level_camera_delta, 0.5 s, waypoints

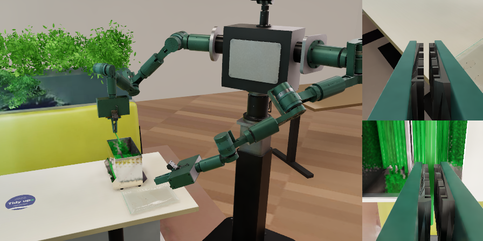R -326 668 1698, 0 100 -2, -94 0 -33, 5. L -83 686 1227, -86 45 25, 28 0 96, 5. Base. Camera 896, 0 34 94, 100 0 0

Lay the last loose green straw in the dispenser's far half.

R497615483502500500496 L500500500499500501499
